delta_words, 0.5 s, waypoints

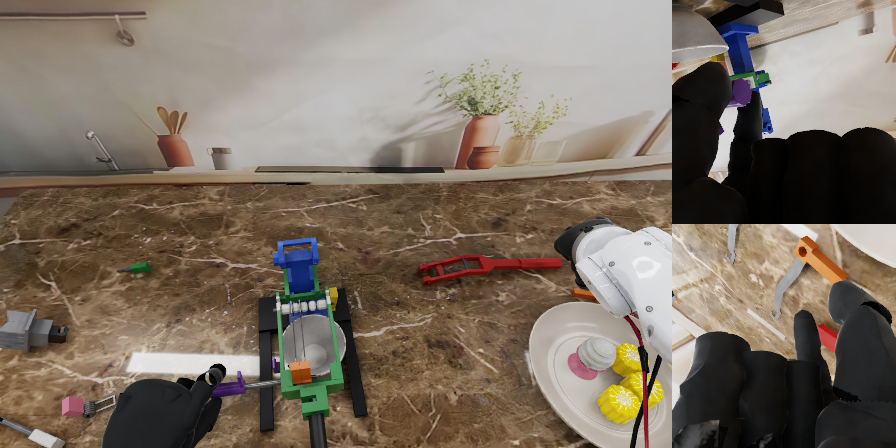R 437 556 401, 10 99 -5, -42 0 -91, 19, tips 8 -134 197, 17 -156 186, -25 -133 94, -8 -135 88, 8 -125 80. L -153 523 191, 64 57 51, -11 -59 80, 13, tips -1 138 196, 5 154 185, -23 131 94, -13 128 84, 4 124 76. Camera 625, 0 73 69, 100 0 0

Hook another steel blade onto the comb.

R right 19 down 2 away 10 cw 1 tipright 4 open 3t500500500i500500500l500500500 L right 0 tipaway 0 close 13t499500500i500500500
